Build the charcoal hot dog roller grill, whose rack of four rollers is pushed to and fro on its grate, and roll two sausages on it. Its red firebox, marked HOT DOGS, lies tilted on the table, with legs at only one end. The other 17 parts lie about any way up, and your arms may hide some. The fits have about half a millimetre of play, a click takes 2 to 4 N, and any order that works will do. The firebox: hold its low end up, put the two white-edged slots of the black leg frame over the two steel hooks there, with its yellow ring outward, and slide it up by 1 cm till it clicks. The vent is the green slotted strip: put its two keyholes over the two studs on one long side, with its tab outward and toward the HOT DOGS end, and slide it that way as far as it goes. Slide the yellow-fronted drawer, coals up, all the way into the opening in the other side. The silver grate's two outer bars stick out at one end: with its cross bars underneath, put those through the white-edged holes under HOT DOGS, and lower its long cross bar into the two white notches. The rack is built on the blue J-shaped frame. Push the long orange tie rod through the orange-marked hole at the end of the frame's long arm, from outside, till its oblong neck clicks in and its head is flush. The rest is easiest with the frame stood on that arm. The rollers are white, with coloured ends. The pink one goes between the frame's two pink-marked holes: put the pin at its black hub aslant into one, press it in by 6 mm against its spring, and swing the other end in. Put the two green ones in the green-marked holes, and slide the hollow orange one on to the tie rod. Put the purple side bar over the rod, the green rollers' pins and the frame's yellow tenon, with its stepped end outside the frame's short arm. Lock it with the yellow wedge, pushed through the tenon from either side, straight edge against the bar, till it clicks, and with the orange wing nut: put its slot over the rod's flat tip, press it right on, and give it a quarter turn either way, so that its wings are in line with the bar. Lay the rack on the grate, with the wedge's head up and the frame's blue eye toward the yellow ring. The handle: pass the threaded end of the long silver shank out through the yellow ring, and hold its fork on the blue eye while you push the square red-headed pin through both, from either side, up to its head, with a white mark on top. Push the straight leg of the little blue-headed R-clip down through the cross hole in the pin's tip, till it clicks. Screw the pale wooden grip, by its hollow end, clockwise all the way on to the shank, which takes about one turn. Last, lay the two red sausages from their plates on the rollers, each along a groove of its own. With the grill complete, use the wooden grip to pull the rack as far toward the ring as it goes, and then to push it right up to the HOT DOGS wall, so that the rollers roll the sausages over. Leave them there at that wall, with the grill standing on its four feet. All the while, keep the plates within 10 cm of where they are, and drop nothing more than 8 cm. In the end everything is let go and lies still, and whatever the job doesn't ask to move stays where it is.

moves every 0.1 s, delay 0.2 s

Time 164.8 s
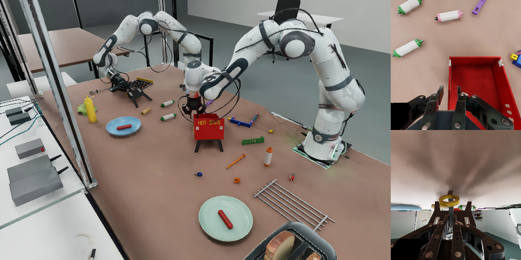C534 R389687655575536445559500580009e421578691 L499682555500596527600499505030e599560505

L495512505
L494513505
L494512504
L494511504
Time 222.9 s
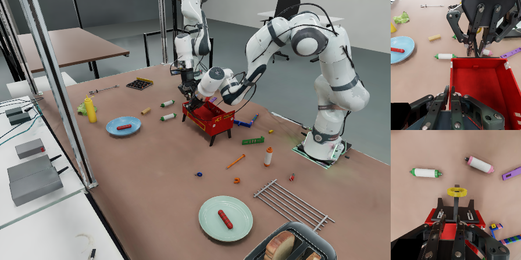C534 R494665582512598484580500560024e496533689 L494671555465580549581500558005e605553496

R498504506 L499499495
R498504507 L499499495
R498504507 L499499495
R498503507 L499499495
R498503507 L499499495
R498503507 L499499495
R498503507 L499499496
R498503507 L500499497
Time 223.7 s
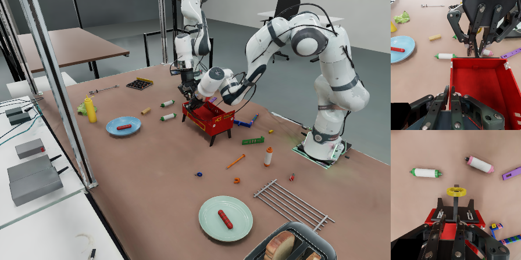C534 R494665582512598484580500560024e495533688 L493671554465580549581499559005e605553496

R498503507 L500499498
R498503506
R498503506
R498502506
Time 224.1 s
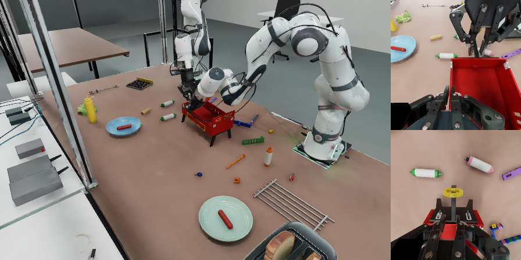C534 R494665582512598484580500559024e495533688 L493671553465580549580499559005e605553495

R499501505
R499501505
R499500504
R499500504
R499500504
R499500504
R499500504
R499500504
R499500503
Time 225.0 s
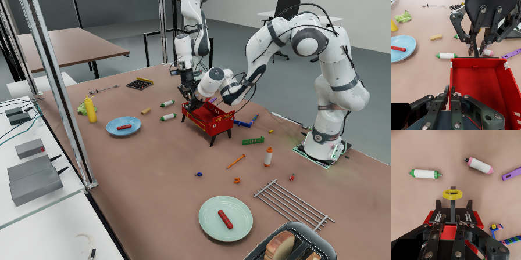C534 R493666583512598485581499559024e495533688 L493671553465580549580499559005e605553495

R499500503
R499499502
R499499501
R499498501
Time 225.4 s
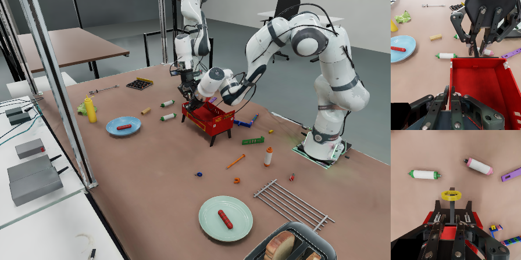C534 R494666583512598485580499559024e495533688 L493671553465580549581499559005e605553495

R499498501
R499498501
R499498501
R498496501
R498495502
R498492502
R498489502
R497482503
R496476503
R496469503
R496465503
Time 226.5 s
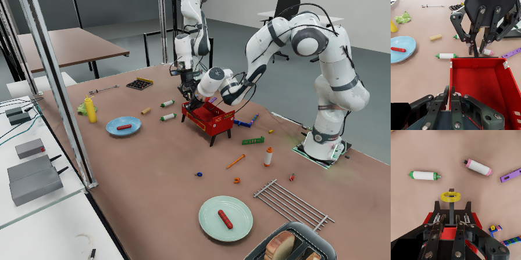C534 R493666584512598486580499559024e496533689 L493670553465580549581500559005e605553495

R498468503
R499472503
R500480502
R501486500
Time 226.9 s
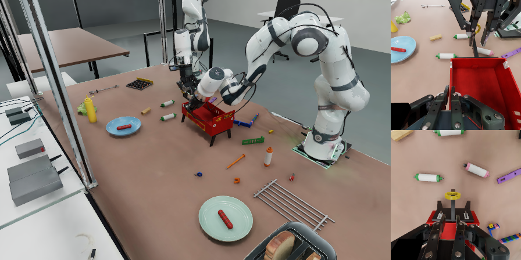C534 R492659585511599486581500559024e498532694 L493670553465580549581500559005e605553495

R502491499
R503493499
R503493499
R503493499
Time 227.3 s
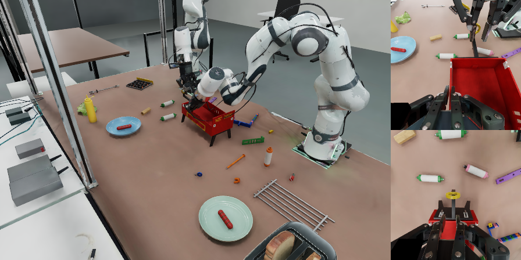C534 R491657585510599486581500559024e499532696 L493670553465580549581500559005e606553495

R503493499
R503493499
R502493499
R502495499
R501497500
hold
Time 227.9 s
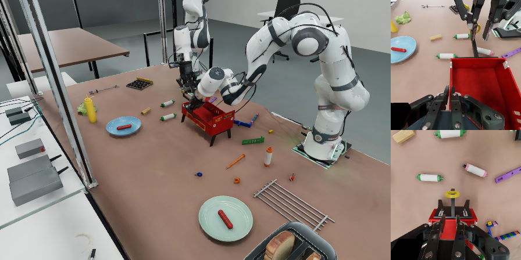C534 R492655585511598485581500559024e500532697 L493670553465580549581500559005e606553495

hold
hold
hold
L500503501500499499496
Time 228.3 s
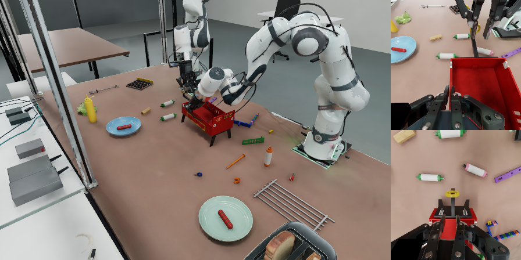C534 R492655585511598485581500559024e500532698 L493670553465580549581500559005e606553495

L499505501499500498496
L499507502499500497496
L498509503499500496496
L497510504499500496496
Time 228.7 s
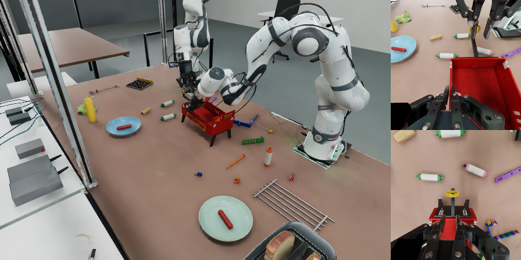C534 R492655585511598485581500559024e500532698 L493670553465580548581500559005e606553495

L495510505499501496496
L493510506500501496496
L492510507500501496496
L491508507501501497496
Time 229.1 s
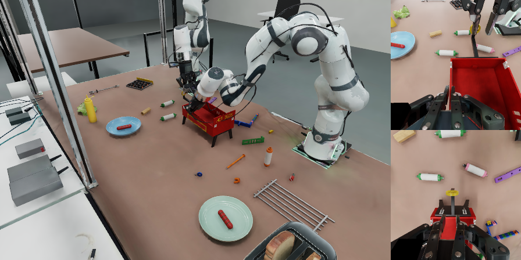C534 R492655585512598485580500559024e500532698 L494672553467582546580499560005e605553496

L491507506
L491506506
L491506506
L491506506
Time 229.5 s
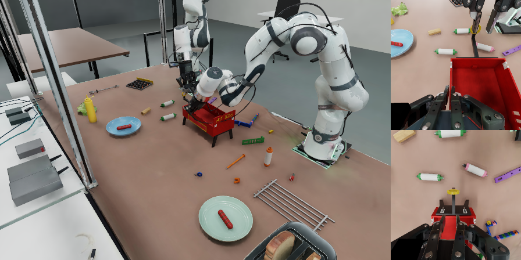C534 R492655585512598485580500559024e500532698 L494673553468583546580498560005e605553497

L491506506
L491506506
L491505506
L493505504
L497505502
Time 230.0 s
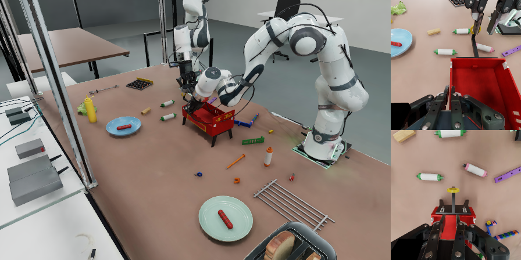C534 R492655585512598485580500559024e500532698 L493673554470583547581496559005e604554498

L499505500
L501505500
L501505500
L501505500499500500519
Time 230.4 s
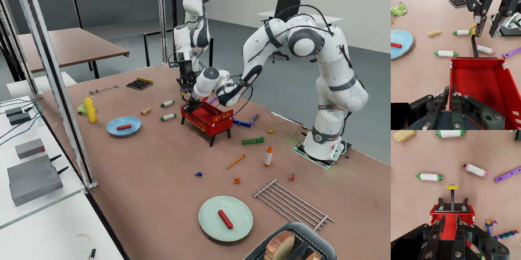C534 R492655585512598485580500559024e500532698 L492673554470583547581496559005e603555498

L501505500499500500519
L501505499499500500519
L503508498499501500508
L506512495
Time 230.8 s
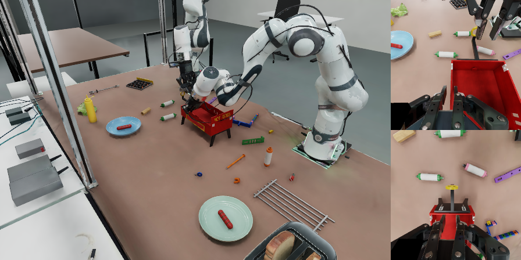C534 R492655585512598485580499559024e500532698 L491672555469582548580496560020e603555498

L508514494
L508514494
L508514494
L508514494
L508514494
L508514494
L508513495
L507511495
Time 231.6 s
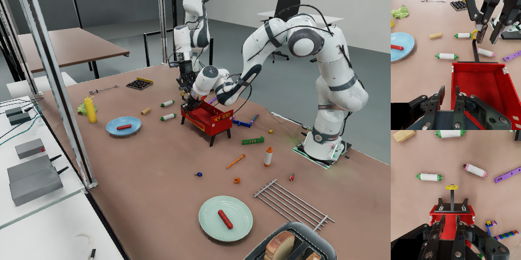C534 R492655585512598485580499559024e500532698 L490672556469582548580496560024e603555498

L506506496
L504503496
L504501496
L504501496
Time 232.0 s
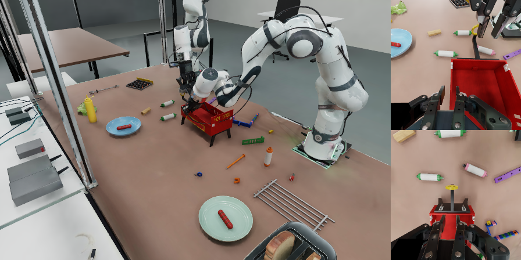C534 R492655585512598485580499559024e500532698 L491674555470582548580494560024e602556498

L504501496
L504501496
R495491500 L507492491
R489481500 L510482485
R475477503499499502500 L513472482
R464474506499497503500 L516465481
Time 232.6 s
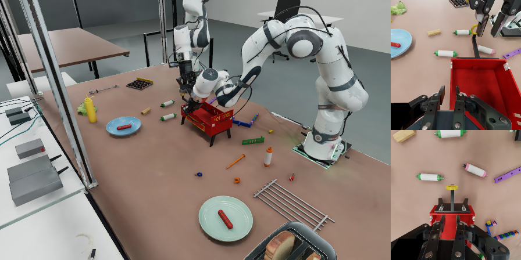C534 R491655585512598485581499559024e500532698 L491674555470583548580495559024e603555498

R465478507500497503500 L518468486
R459483511500497504526 L518467490
R455487513501497504526 L516467493
R450489515501496505525 L514465494
